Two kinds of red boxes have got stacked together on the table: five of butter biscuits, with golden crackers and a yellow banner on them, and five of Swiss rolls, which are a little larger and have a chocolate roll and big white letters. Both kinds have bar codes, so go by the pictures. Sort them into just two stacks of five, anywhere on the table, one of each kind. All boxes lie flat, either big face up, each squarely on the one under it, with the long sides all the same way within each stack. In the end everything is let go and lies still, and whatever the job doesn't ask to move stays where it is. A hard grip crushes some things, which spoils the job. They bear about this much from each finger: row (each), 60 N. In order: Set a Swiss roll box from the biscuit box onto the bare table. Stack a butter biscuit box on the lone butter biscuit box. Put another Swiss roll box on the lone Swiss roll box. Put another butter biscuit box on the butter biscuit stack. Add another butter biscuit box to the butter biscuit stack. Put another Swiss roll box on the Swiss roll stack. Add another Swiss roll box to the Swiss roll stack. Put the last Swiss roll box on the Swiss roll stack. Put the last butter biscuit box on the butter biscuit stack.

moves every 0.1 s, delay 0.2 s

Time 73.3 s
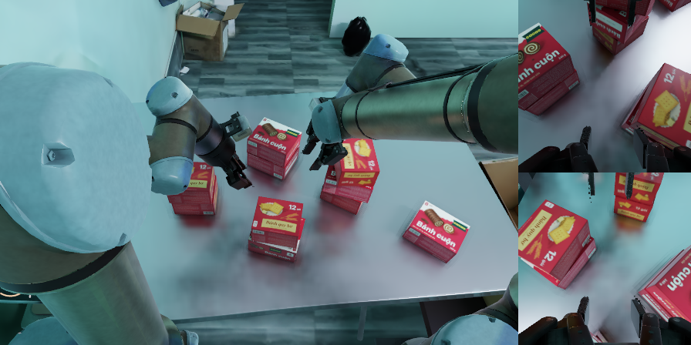C553 R532682396460591487470500595048 L492682384540591512529500404048

R499502483500507500500 L500501493500506500500
R500502484500506500500 L500500494501507500500
R500502485500505500500 L500500494500506500500
R500502485500506500500 L500500494500506500500
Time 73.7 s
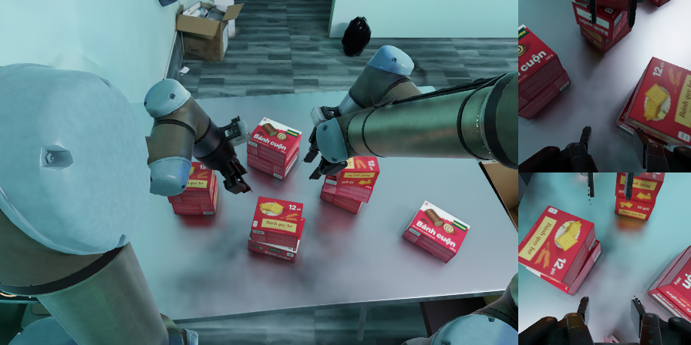C553 R532683390459591491478500598048 L492683382541591509522500402048

R499503484500506500500 L500501494500506500500
R499503483500507500500 L500501494501507500500
R499503483500506500500 L501501493501506500500
R499503484500507500500 L501501493501506500500
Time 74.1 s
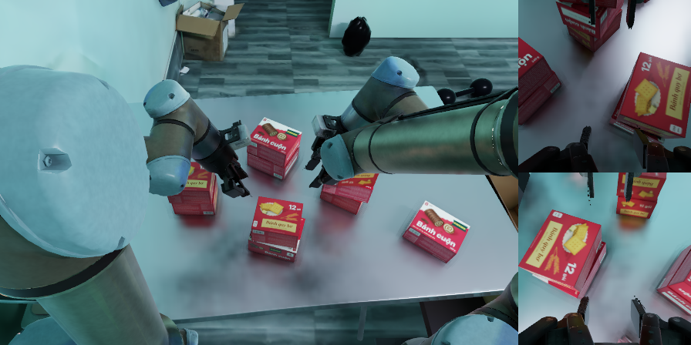C553 R532684385458591494486500599048 L492684379542591505514499401048

R499503484500506500500 L501501493500506500500
R499503484500506500500 L501502493500507500500
R499503484500506500500 L501502493500507500500
R499503484500506500500 L501501494501506500500
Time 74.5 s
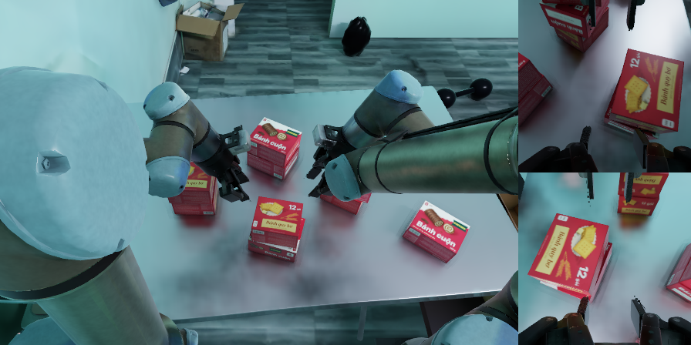C553 R531685379458591497494500600048 L492685376542591502506500400048

R499503483500506500500 L501501493501506500500
R498502484500506500500 L501502493500506500500
R498502485500506500500 L502501493500507500500
R498502487500506500500 L502501494500506500500
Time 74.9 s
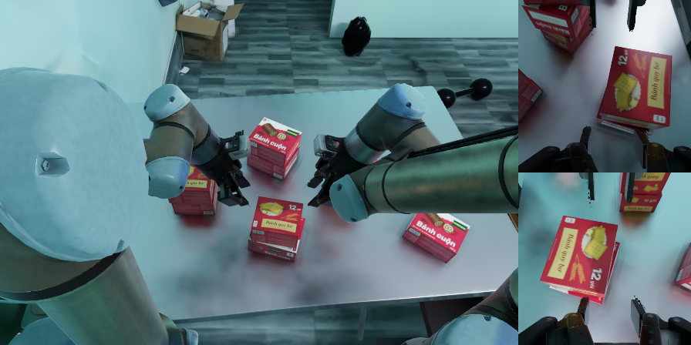C553 R531686373458591500501500600048 L492686374542591499499500400048

R499503487500505500500 L502501495501505500500
R499502489500504500500 L501501496501504500500
R500501492 L501500497
R499501494500502500500 L501500497500503500500
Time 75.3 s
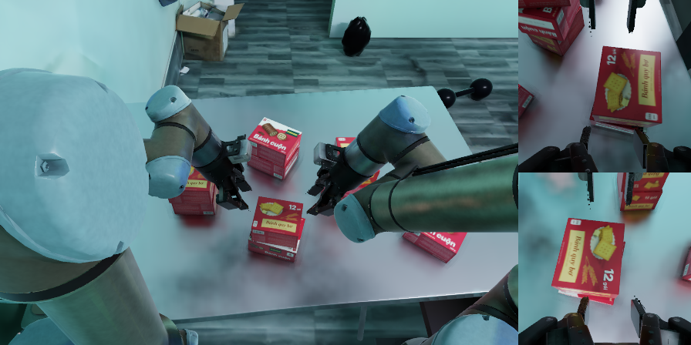C553 R531687369458591503509500600048 L493687372542591496492500400048

R499502493500503500500 L501500497
R499503492500503500500 L501501497500504500500
R499502493500503500500 L501501498501503500500
R499502494 L501501497500503500500
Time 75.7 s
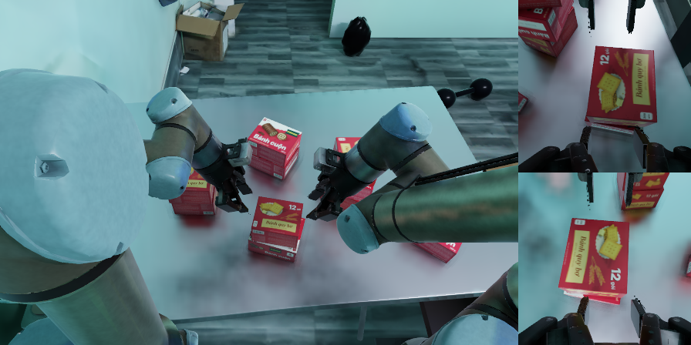C553 R530687366458591505512500599048 L493687370542591495488500401048

R499501494500502500500 L501500498501502500500
R500501494500502500500 L501500498
R499501495 L501500499501502500500
R499502496500502500500 L501500498
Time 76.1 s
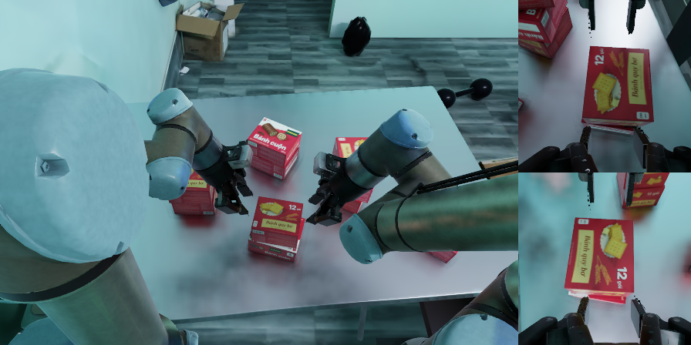C553 R530688364458591506515500599048 L493688369542591494485500401048

R499502496 L501500498500502500500
R500501496 L501500498
R500501496500501500500 L501500499500502500500
hold
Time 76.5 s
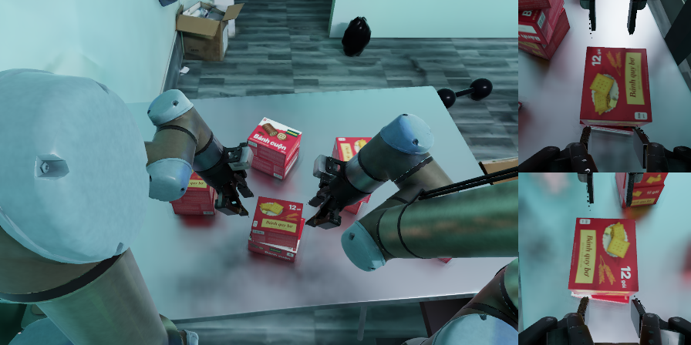C553 R530688362458591507517500599048 L493688369542591493483500401048

R499502498 L500500500
R499502499 L500501500
R499503498
R500503498500501500500 L500502500500501500500
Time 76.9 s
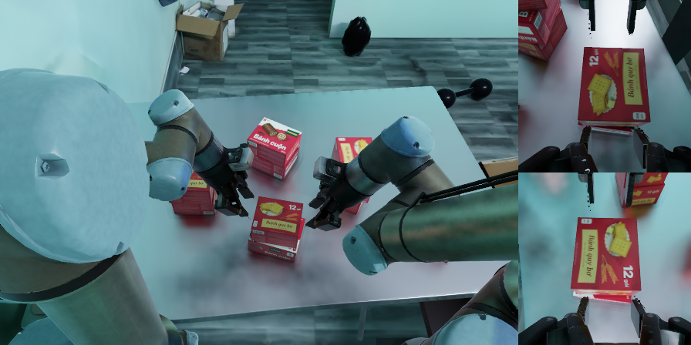C553 R530688362458591508518500598048 L493688368542591492482500402048

R500503498 L500502499
R500503498 L500503499
R500504498499501499500 L501502500500501500500
R500504497 L501503499
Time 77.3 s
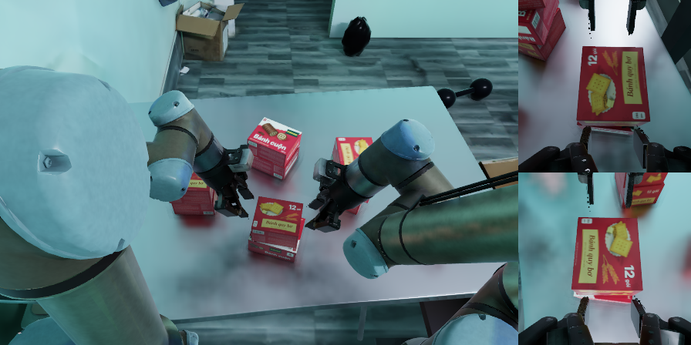C553 R530689361458590508519500598048 L493689368542591492481500402048

R500504497 L501502499
R500503498
R500502499
hold
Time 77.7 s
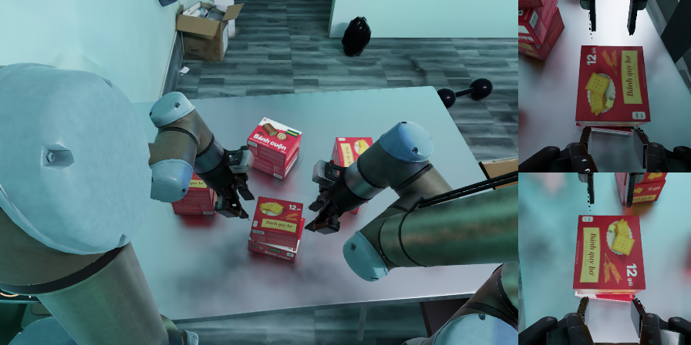C553 R530690360459591508520500598048 L494690368542590492481500402048

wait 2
R499507500 L499506500
R499512500 L499512500
R498517500 L499517500
R499517499 L499517500
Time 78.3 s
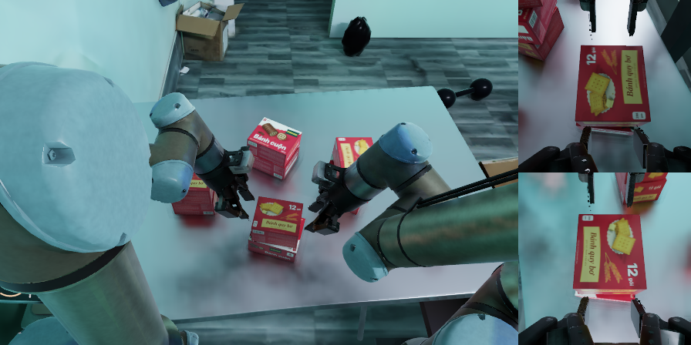C553 R530691360459591508520500598048 L494691368542590492480500402048

R498517499 L498517500
R499516499 L498516500
R498515500 L498515500
R499512500 L499511500
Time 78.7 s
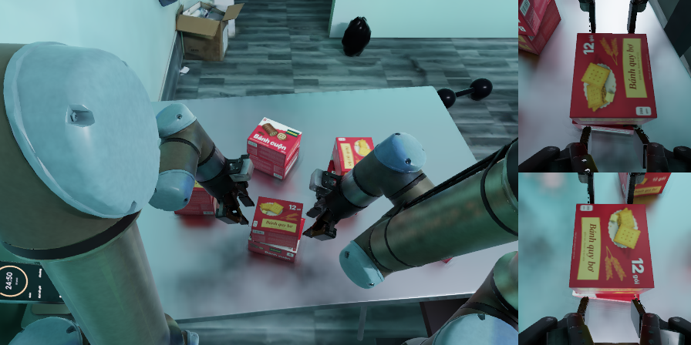C553 R529697360459591508520500598048 L493697368542590491480500402048

R495506501 L503506499
R492502501 L507501499
R492500502 L507500499
R495500502 L505500500
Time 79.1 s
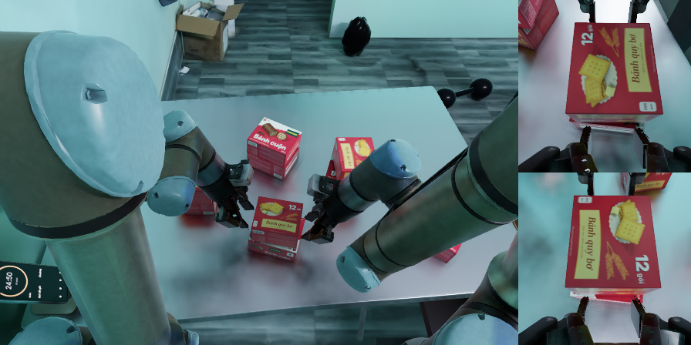C553 R528700360459591508520500598048 L494700367542590491480500402048

R496499502 L504500500
R497499501 L503498500
R498498501 L502497501
R499491501 L501491501
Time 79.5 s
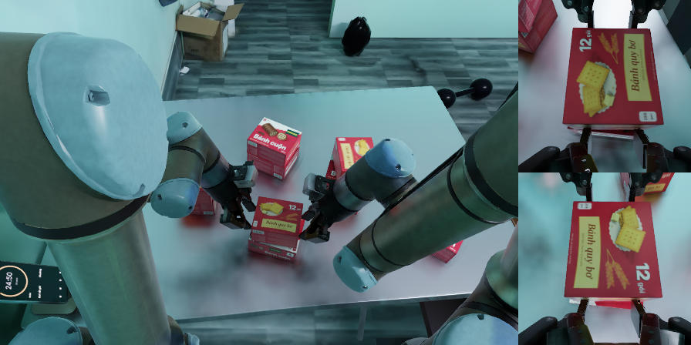C553 R526700361459591508520500598048 L496701367542591491480500402048

R498485501 L501485502
R498481501 L500481502
R498482501 L500481502
R499482501 L500482501
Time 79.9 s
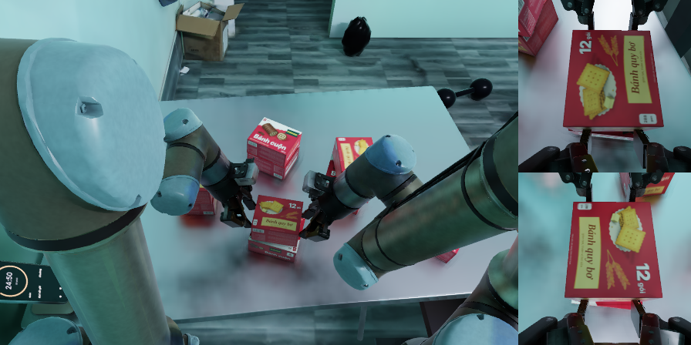C553 R526698361459591508520501598048 L496698367542591491480499402048

R498488502 L500488502
R498494501 L500494502
R498498501 L500498502
R499498501
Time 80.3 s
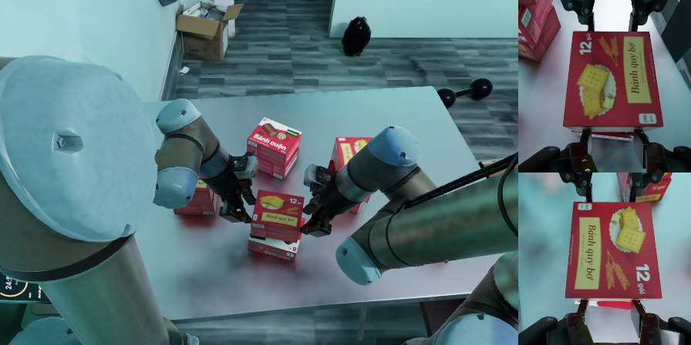C553 R526693361459591508520500598048 L496693367542591491480499402048

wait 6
R495498503 L496498502
R490496506500499500500 L491496504
R486494508 L487494506500499500500
R486494508500498500500 L486494506
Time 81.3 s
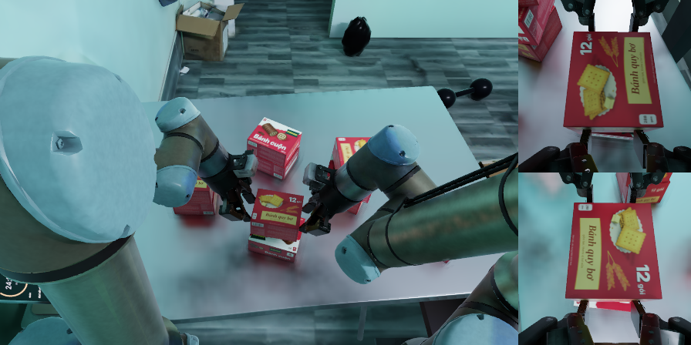C553 R525692361459591508520500598048 L495692367542590491481500402048

R486494507 L486494506500498500500
R486494508 L486494507
R486495507500499500500 L487494506
R487495508 L487494506500499501500
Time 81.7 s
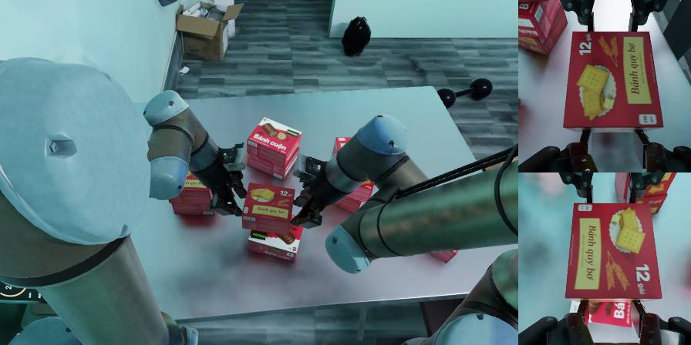C553 R520690364459591507518500598048 L490690370542590492482500402048

R487495507500498500500 L487494506
R486495508 L486494506500498500500
R486495507 L486494506
R486495507500499500500 L486494506
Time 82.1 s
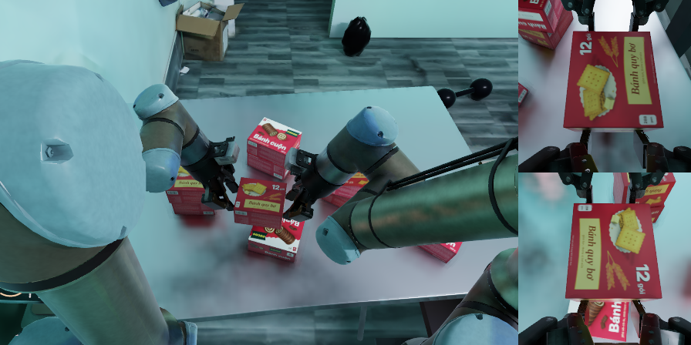C553 R516687367458591507517500599048 L486687372541591493484500401048

R487495507 L487494506500499500500
R486495508500498500500 L487494506
R486495508 L487494506
R486495507 L487495506500499500500
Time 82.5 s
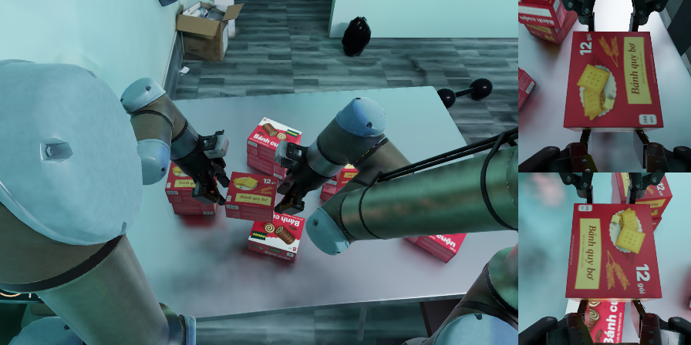C553 R511685370458590507515500599048 L481685375542590494485500401048

R486495507500498500500 L486495506
R486495507 L486495506500498500500
R486496508 L486494506
R486496507500499499500 L487494506
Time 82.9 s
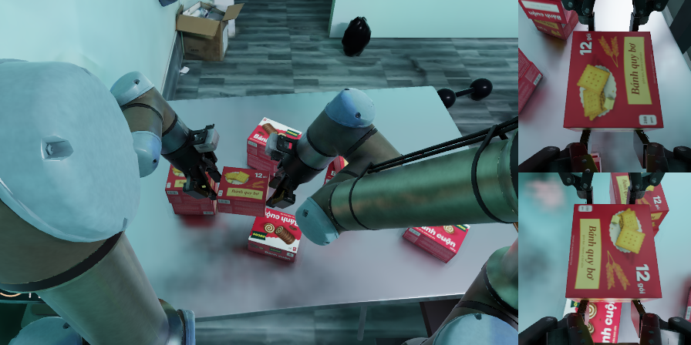C553 R506683373458590506513500599048 L476683377542590494487500401048

R486496508 L486494506500499501500
R486495507500498499500 L487495506
R486497508 L486497506500498500500
R486499508 L486499506
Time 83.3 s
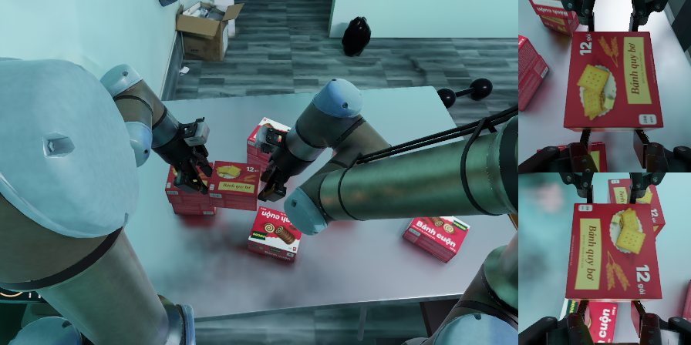C553 R501681376458591505512500599048 L471681379542591495488500401048

R485501508499499500500 L485500507
R485501507499498500500 L486500507499499500500
R485501508 L486501506
R485501507 L486501506499498500500
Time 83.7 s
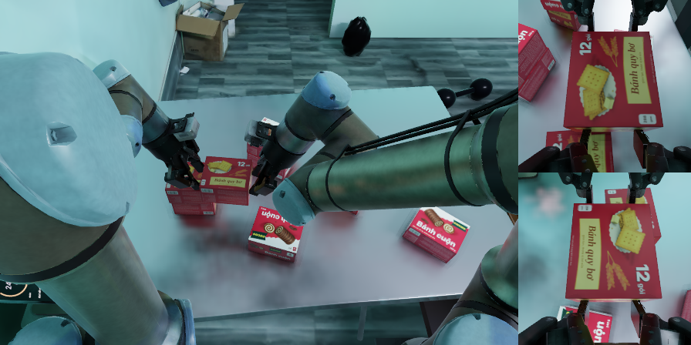C553 R497680379458591504510500599048 L466680382542591496490501401048

R485501508500499500500 L485501506
R485501507 L485501506
R485501508500498500500 L485500506500499500500
R485501507 L486501506
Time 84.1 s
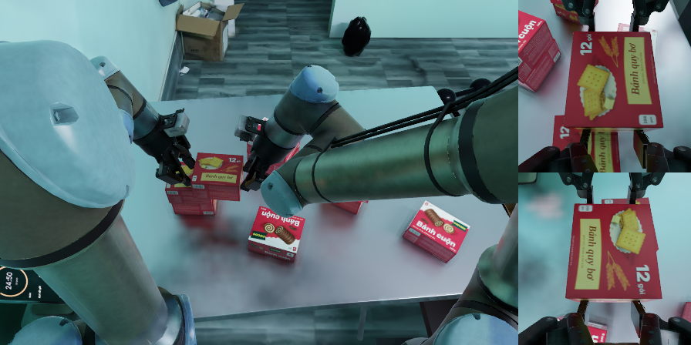C553 R491680382458591504509500600048 L461680384542590497492500400048

R485501508 L486501506500498501500
R485501507500498500500 L486501506
R485501508 L485501506499498500500
R485501508 L485501507
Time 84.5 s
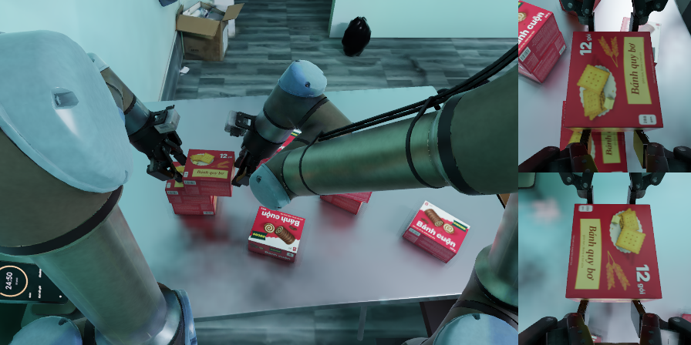C553 R486679385458590503507500600048 L456679387542591498493501400048

R485502508500499499500 L486501507
R486502507 L486500506500499500500
R486502507500498499500 L486501506
R486502507 L486502506500498500500
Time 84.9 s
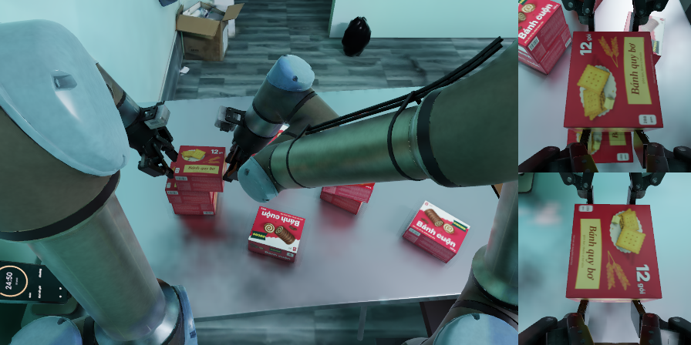C553 R481679388458591502505500600048 L450679390542591498495500400048

R485502508 L486502507
R485503507499499500500 L486502506
R487507507 L488506505499499500500
R489512505500498500500 L490511504
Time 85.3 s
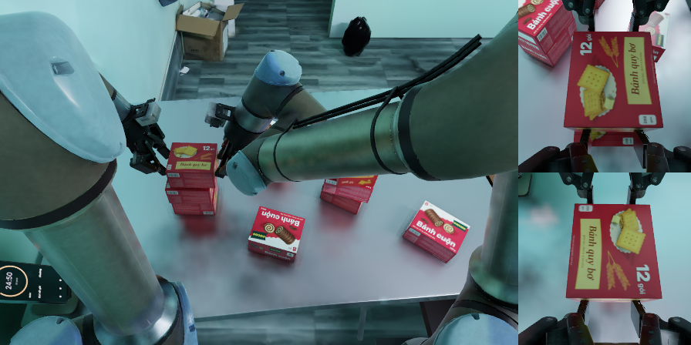C553 R476679391458591502504500600048 L445679392542591499496501400048

R494513503 L494513502
R497511501 L497511500
R499508499 L500508499
R500508499 L500508498
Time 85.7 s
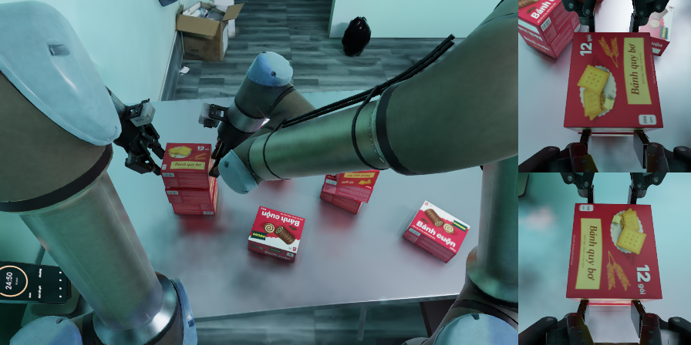C553 R473682393458591501502500600048 L442682394542591499497500400048

R502506498 L499505498
R503505498 L498504498
R508500498 L493500499
R513497499 L488497499
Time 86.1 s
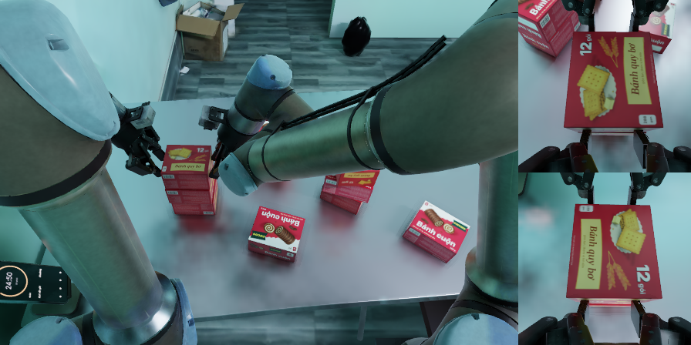C553 R473684393457590501502500600048 L442684394542591499497500400048

R513491500 L488491499
R509488500 L492487499
R505485499 L496484500
R504484500 L496484500
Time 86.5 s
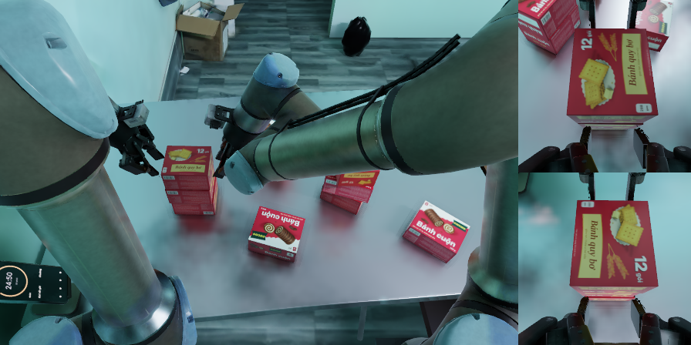C553 R476682393458591501502500600048 L439682394543590499497500400048

R504484500 L495484500
R504484501 L495484499
R504484500 L495484499
R504484500 L496484499
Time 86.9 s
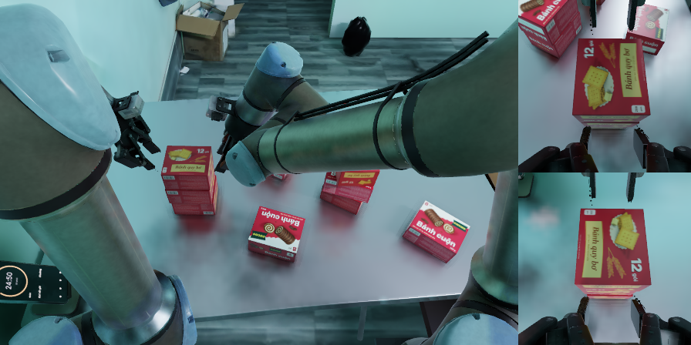C553 R477676393458591501502500600048 L438676394543590499497500400048

R504484500 L496485500
R505484500 L496485500
R504484500 L495485500
R504484500 L495484499
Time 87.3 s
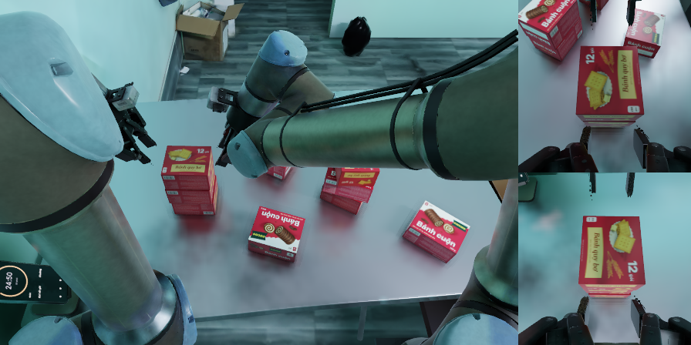C553 R478670392458591501502500600048 L436670394543590499497500400048

R504484501 L495484499
R504484500 L496484499
R504484500 L496484500
R504486500 L496486500
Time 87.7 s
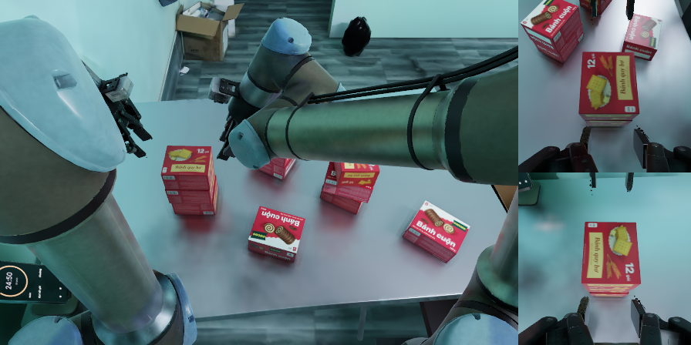C553 R480664392458591501502500600048 L435664394543590499497500400048

R503492501 L497492500
R502497500 L498498499
R500501500
hold
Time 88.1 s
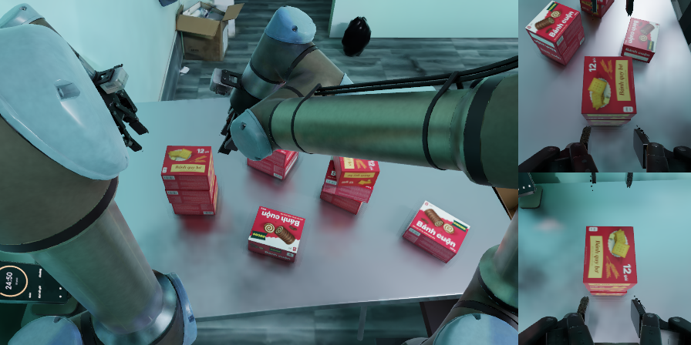C553 R481660392458591501502500600048 L434660394543590499497500400048

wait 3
R511501503
R538501511500500499500
R577501520500500498500
R609500522500499498500
R626499515
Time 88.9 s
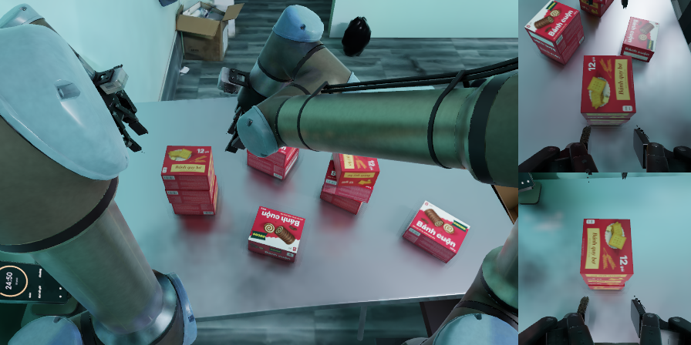C553 R488660395458591501502500600048 L434660393542591499497500400048

R628499503
R617499493499500502500
R594499487
R560499488
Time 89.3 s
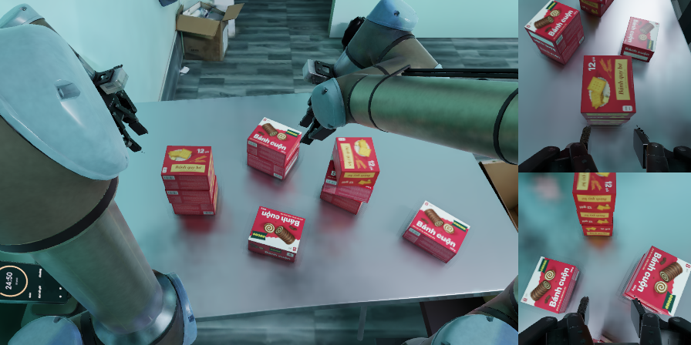C553 R531660399459591501501500600048 L434660393542591499497500400048

R527499493
R507500498
hold
hold
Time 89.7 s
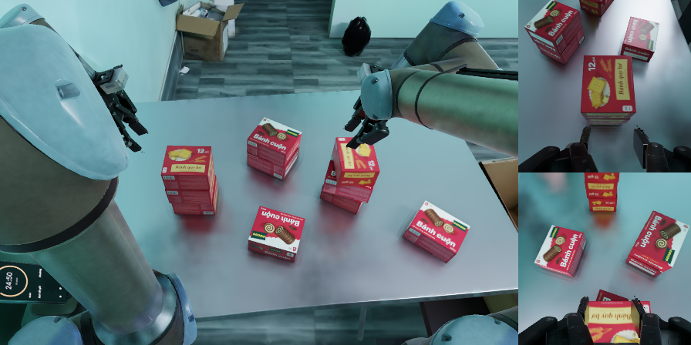C553 R552660396458591500501501600048 L434660393542591499497500400048

hold
R515509502
R547530505
R577549505500499500500
R573548501
R540526498
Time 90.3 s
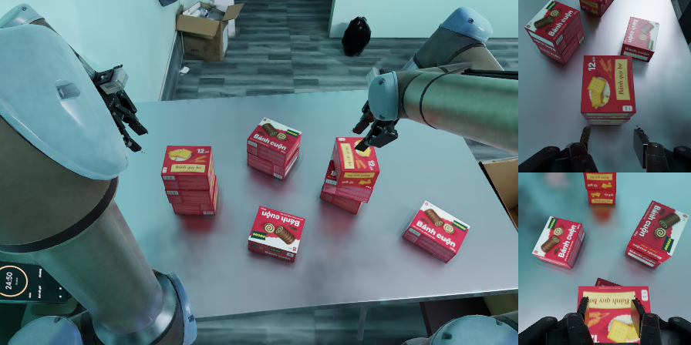C553 R561666397458591500501500600048 L434660393542591499497500400048

R511508498
hold
hold
hold
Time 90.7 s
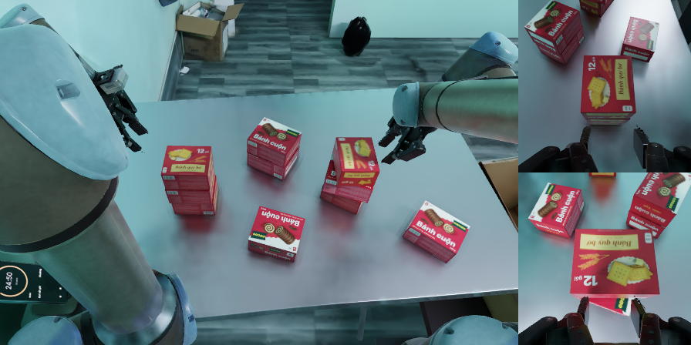C553 R576675397458591500500501600048 L434660394542591499497500400048

L504500503
L515502509500500501500
L533505519500500502500
L553508527500500503500
L571510532500499503500
L589512531
L604514527500499502500
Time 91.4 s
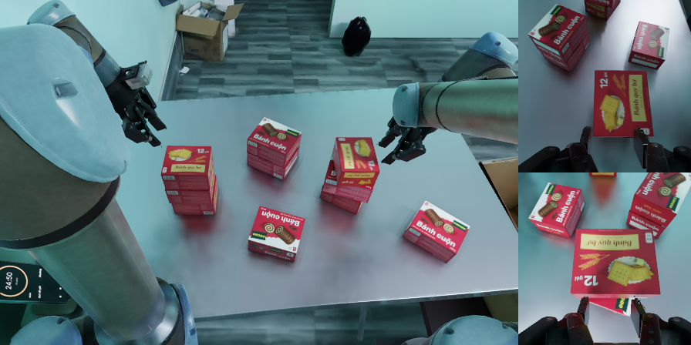C553 R576675397458591500500501600048 L447662400540592499498500400048

L618516518
L626516508501500500500
L628516496
L624515485501499498500
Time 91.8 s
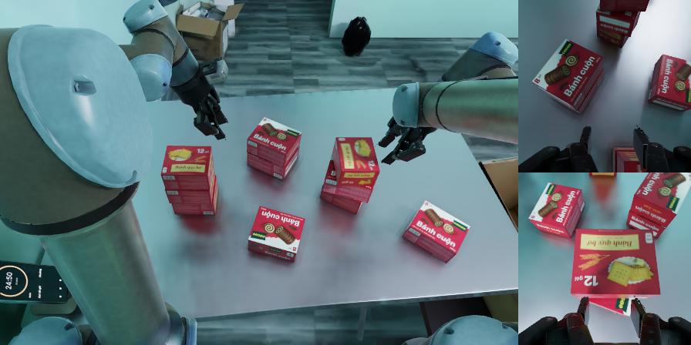C553 R575675397458591500500501600048 L484667409538593499499500400048

L614515476500499497500
L596513472500499497500
L575510474499500497500
L547506482
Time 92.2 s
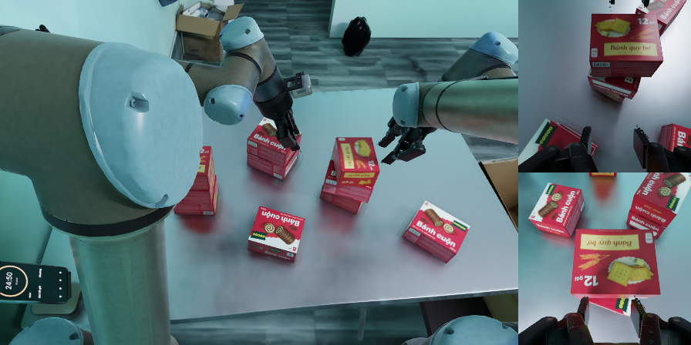C553 R575675397458591500500501600048 L527673403540592500500501400048

L521503492
L506500498
hold
hold
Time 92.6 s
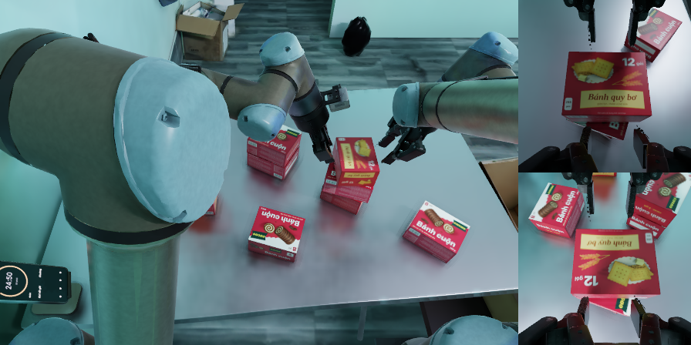C553 R575675397458591500500501600048 L543675397542591500500500400048

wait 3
R500506501 L501506501
R501512502 L502512502
R501517503 L502516502
R502518502 L502517502
R502518502 L502517501
